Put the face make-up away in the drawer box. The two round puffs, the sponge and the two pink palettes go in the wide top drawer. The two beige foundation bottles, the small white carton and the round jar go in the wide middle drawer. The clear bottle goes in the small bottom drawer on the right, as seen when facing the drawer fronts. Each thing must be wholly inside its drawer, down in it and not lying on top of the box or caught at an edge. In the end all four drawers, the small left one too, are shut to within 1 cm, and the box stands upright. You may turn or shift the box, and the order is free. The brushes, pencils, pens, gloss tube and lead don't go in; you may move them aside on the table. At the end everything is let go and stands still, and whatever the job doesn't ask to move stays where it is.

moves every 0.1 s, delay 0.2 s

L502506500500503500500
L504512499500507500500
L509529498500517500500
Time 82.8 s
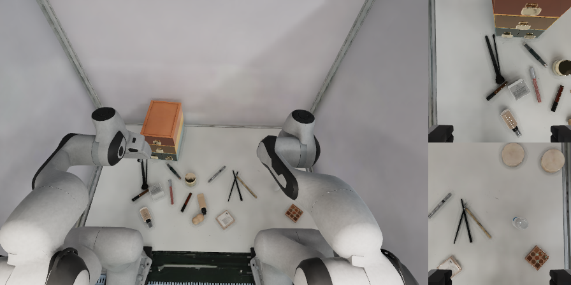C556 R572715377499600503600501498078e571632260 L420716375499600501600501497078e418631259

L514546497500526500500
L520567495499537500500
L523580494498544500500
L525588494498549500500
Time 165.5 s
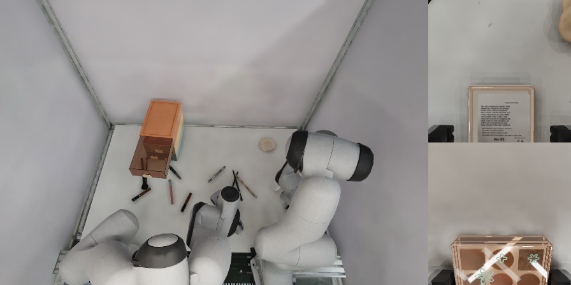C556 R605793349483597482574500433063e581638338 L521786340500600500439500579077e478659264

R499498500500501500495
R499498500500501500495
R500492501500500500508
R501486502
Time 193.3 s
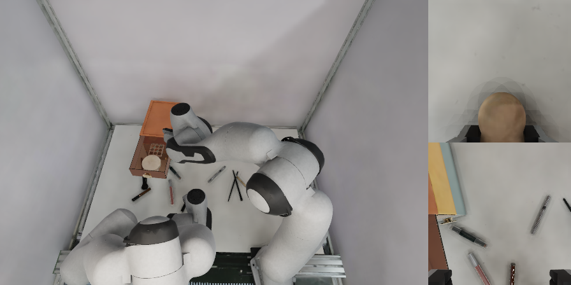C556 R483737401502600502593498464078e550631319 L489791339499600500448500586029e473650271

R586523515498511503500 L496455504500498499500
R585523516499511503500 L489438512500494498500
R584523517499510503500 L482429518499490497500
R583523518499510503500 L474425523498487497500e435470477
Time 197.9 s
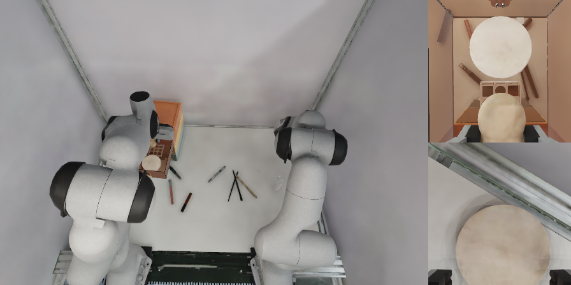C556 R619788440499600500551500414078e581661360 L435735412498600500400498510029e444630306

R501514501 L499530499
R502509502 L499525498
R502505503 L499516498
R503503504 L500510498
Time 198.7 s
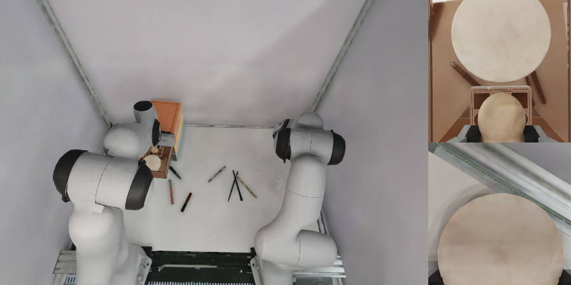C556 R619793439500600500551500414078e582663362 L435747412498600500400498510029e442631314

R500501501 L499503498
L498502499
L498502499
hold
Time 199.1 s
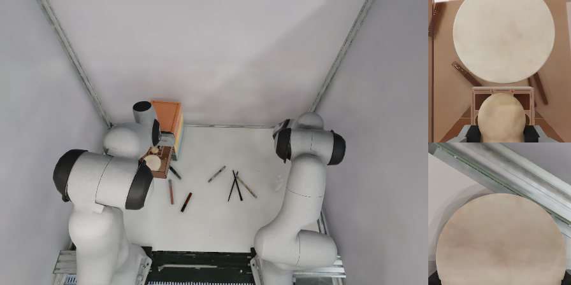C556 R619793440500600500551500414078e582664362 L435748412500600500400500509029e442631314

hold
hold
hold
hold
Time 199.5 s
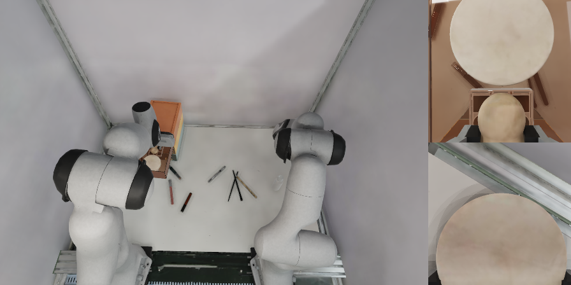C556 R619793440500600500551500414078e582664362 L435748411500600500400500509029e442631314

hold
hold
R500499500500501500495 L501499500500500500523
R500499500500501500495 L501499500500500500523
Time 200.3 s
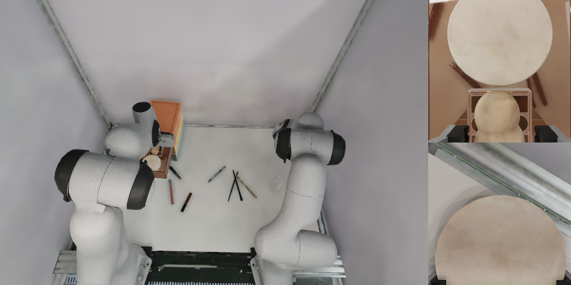C556 R619793440500600500551500414070e582664362 L435748411500600500400500509052e443631314

R500499499499500500495 L501468500
R500499499499500500495 L502454499
R500492499499500500509 L499450492498505499500
R500485499 L495453487497510499500
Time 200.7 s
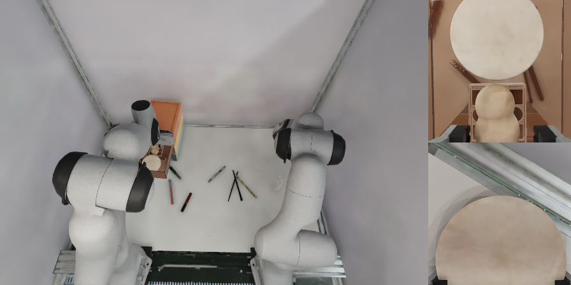C556 R619793440500600500551500414069e582664362 L434743412499600502401499510051e442630311

R492469497499499500500 L482461474497526501500
R484454494499498500500 L472465463497539502500
R460450485499494499500 L463468452497549502500
R462461482499495499500 L471478458498538502500
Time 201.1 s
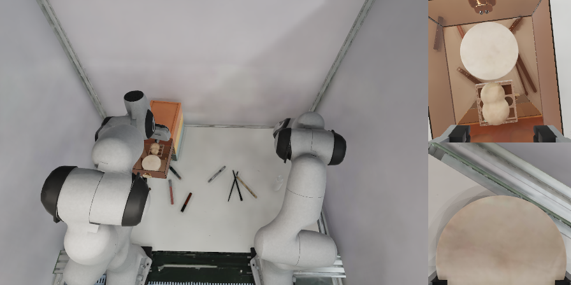C556 R618789441499600501552501414069e581661360 L431728409501600502405500532051e443628300

R446466473498494499500 L469478454498542501500
R461479474498496499500 L479486462497532501500
R450478469498494498500 L472481455497541500500
R438475466499492498500 L467477450497549500500
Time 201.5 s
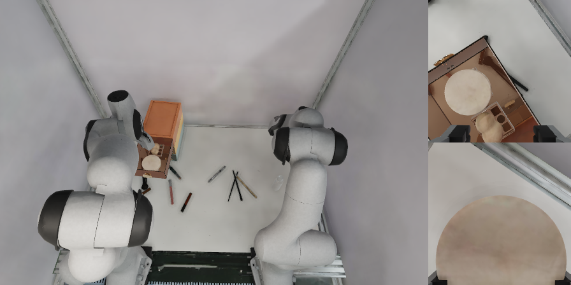C556 R607779440498600501557502418069e576653355 L422721401500600503424498565051e446629289

R451479471499494498500 L472482456497540500500
R441475469500493498500 L466479451497545502500
R435472467501491498500 L463477445497553503500
R424469464501490498500 L457472439496562502500
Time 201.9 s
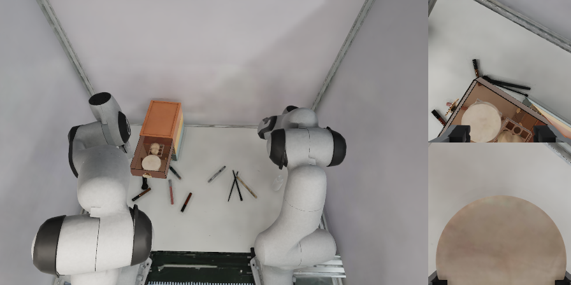C556 R589773434498600499564501423069e569645348 L412713390501600504464497593051e446631277

R416467462501489498500 L454469435496565502500
R413466461501488499500 L453469434497567501500
R414466460501488499500 L454470434497568501500
R417467460501488499500 L460475440497562501500
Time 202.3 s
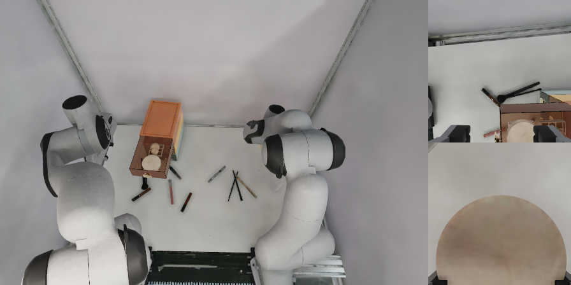C556 R568766428499600499572500430069e564639340 L400704377500600503520497598051e445634266

R419467460500489499500 L465479445496556501500
R420468461500489499500 L476487458496542501500
R421468462500489498500 L483493468496530501500
R422469463500488498500 L491499479495518500500
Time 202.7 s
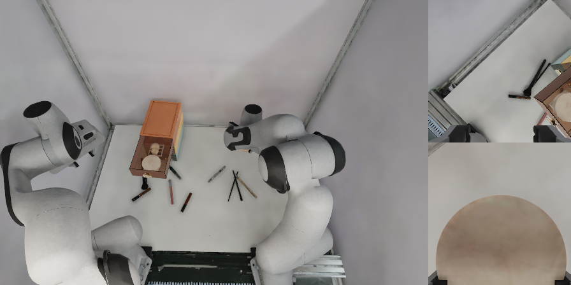C556 R540757420498600500581501441069e559634329 L387694361500600504574497568051e442638253

R422470464500488498500 L496503486495509500500
R422470466500489498500 L498505489494504500500
R421470469500489498500 L498506490494502500500
R421470472500489497500 L497506490494501500500
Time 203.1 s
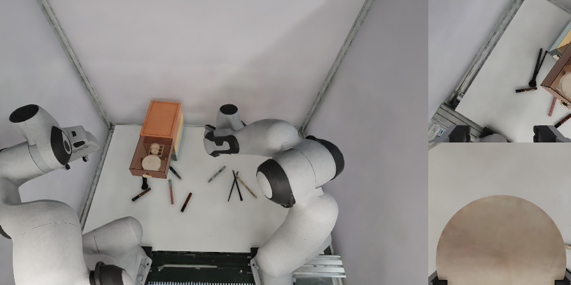C556 R511747409498600500589502454069e556631321 L384692357500600505586497551051e441641249

R420470474501489497500 L497506491494500500500
R419472475501488497500 L498505493496500500500
R418475476501488497500 L499504496
R416481477500488497500 L499503499
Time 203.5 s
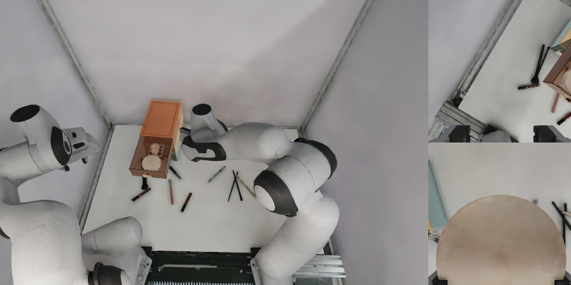C556 R485737399498600500594502466069e552631318 L384693355500600502586499550051e440641248

R414487479500489497500
R413494481500489497500
R412498482500489497500
R419504485500490497500
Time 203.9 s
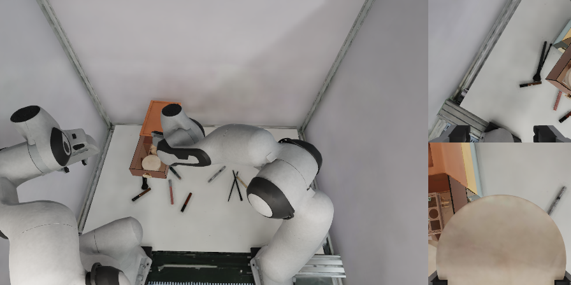C556 R459730390497600500598502479069e545633319 L383693354500600500587500550051e440641248

R426508488501491497500
R447513494501494497500
R465516499501497497500
R482512503
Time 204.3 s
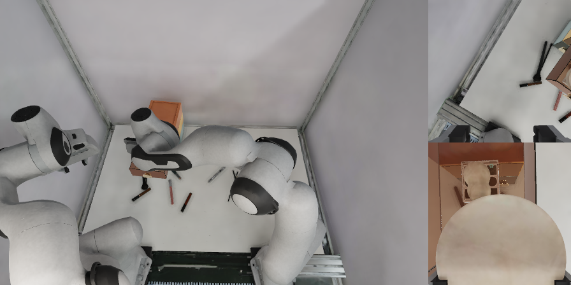C556 R437730383498600499600502490069e535639323 L383694355500600500586500551051e440640248

R492507505
R496502504
R498500502
R499499502
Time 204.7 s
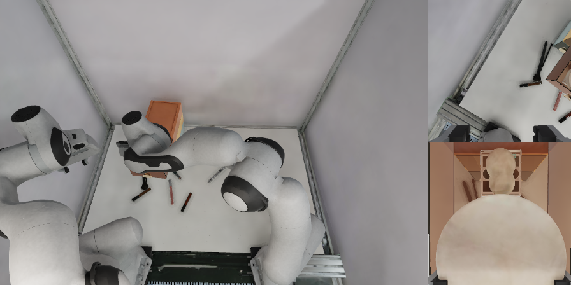C556 R433733384498600498600501492069e531642326 L384694355500600500586500551051e439640248

R498500500
R498501499
R498502498
R499502499
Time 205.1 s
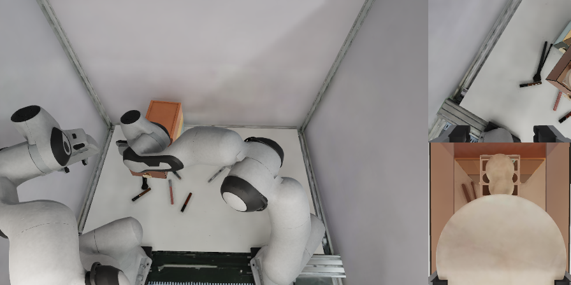C556 R433733385500600500600500491069e530643326 L384693355500600500586500551051e439640248

hold
hold
hold
hold
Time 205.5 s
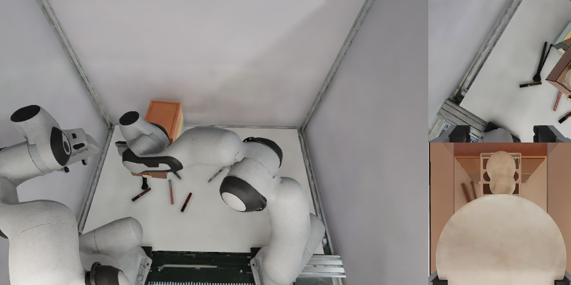C556 R432733384500600500600500491069e530643326 L383693355500600500586500551051e439640248

R501504501
R502509502
R502518502
R502525502
R501530503
R501533503
R502529502
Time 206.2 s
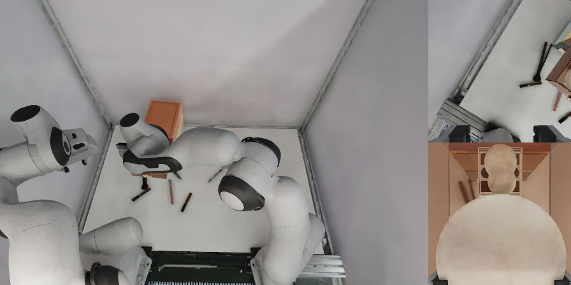C556 R432738384502600499600498491068e528645327 L383693355500600500586500551051e439640248

R502524501
R503515501
R503507501
R504503501
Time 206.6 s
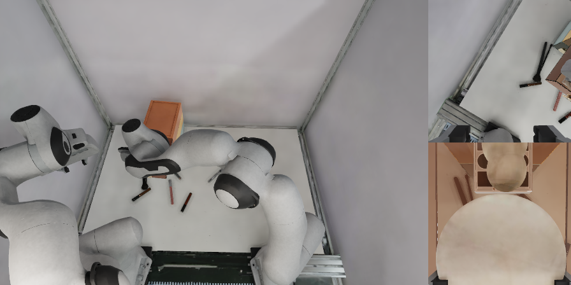C556 R432746385502600498600498491068e526648329 L383693355500600500586500551051e439640248

R504501501
R504501501
R504501501
R504501500
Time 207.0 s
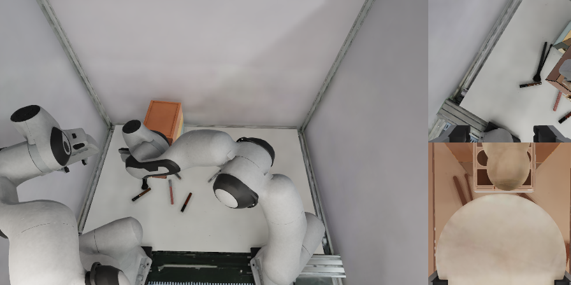C556 R432747385501600499600498491068e526648330 L383693355500600500586500551051e439640248

R504500499
R504498498
R503497498
R502496498
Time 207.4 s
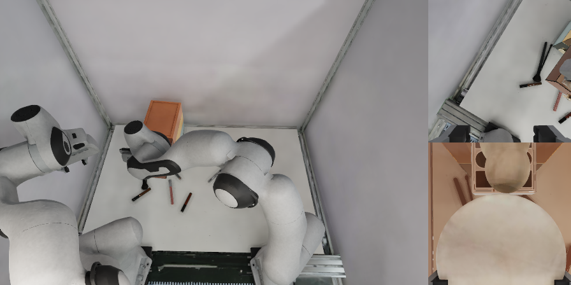C556 R432748385500600500600500491068e526648330 L383693355500600500586500551051e439640248

R501497499
hold
hold
hold
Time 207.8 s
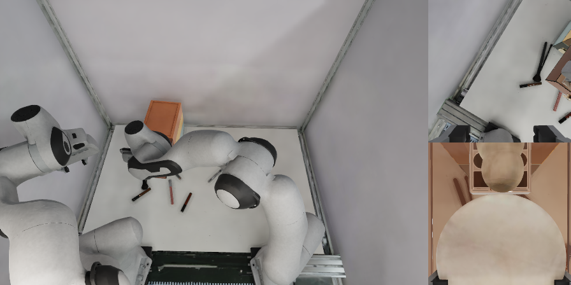C556 R433746385500600500600500491068e527647329 L383693355500600500586500551051e439640248

R499502500
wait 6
R499501501500500500514 L503493499500502500500
R499501501500500500509 L506487499500503500500
R498501498500500500506 L516467499500508500500
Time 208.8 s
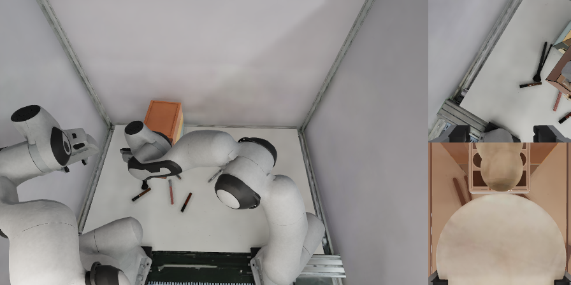C556 R433747385500600500600500491072e527647329 L383693355500600500586500551051e439640248

R498501495 L525450498499513499500
R498500493 L535429496499518499500
R499500491 L541416495499521498500
R500500493 L541416494499521498500
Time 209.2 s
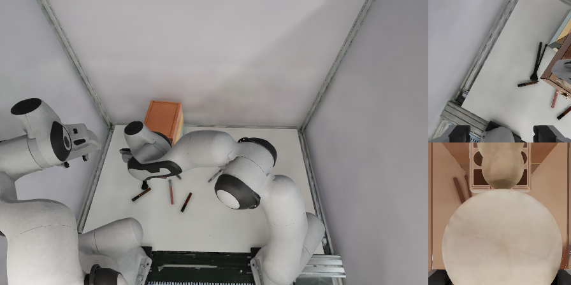C556 R433747384500600500600500491078e527647329 L388683356498600501590502543051e438641247

R501500495 L539421494499521497500
R501492497 L530441495498517497500
R502485499 L522458497497513496500
R502468499 L513477498497508496500
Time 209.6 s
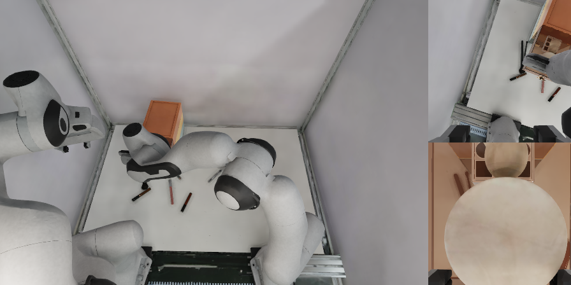C556 R432747382501600500600499491078e527646328 L399659355496600503597503525051e434641246

R502453498 L508489499496505495500
R503452497500494499500 L505496497497504495500
R503456495501488498500 L505498496497504496500
R502473492503473497500 L505497495497503496500
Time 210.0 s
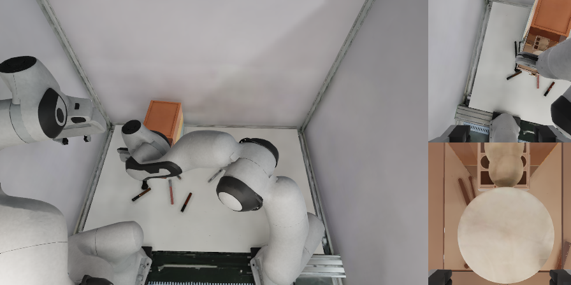C556 R432740383500600502600500492078e528645327 L401654356496600503598503521051e433640247

R502487491505461495500 L505497494498503496500
R502498489508448492495 L504496495498502497500
R504503487509440490495 L502498497
R504503487510435489495 L500499498
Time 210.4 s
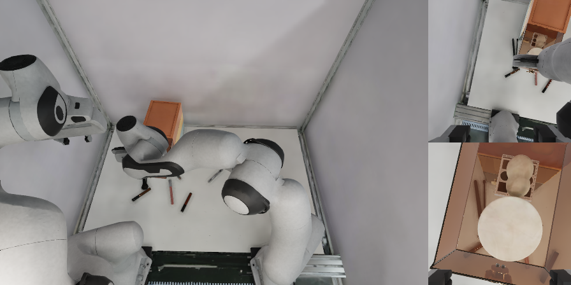C556 R431732381501600507598498518075e531642324 L402654355499600501598501519051e432639248

R504501487510432488500
R505499488510432485495
R506499488510433483500
R506499488509434480495
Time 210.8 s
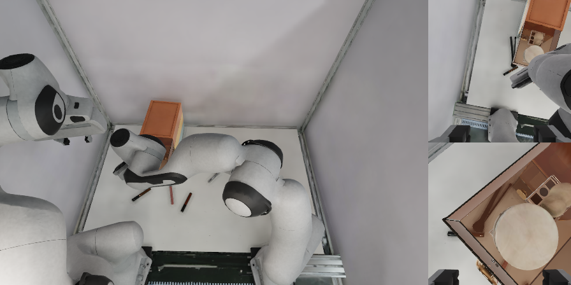C556 R431734377504598521560481578066e531641322 L402653355500600500598500518051e432639248

R506499489509435479495
R506499489509436476500
R505499490509437475500
R505499490508439472496
